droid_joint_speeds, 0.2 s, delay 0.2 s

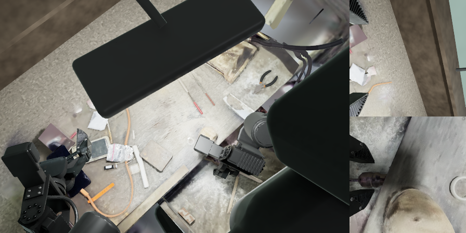R joints -15 -29 77 -104 -86 44 -66, 124 -23 -85, 9 6 -99, 54 -84 0, 47. L joints 21 12 27 -153 -7 71 -48, 377 329 247, 79 -22 -57, -27 -96 -1, 108. Camera 114 169 906, 23 -14 -96, -53 -85 0

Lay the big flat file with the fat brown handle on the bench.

[0.00, 0.01, 0.01, 0.02, 0.01, -0.01, 0.01, 0.56, 0.00, 0.00, 0.00, 0.00, 0.00, 0.00, 0.00, 0.00]
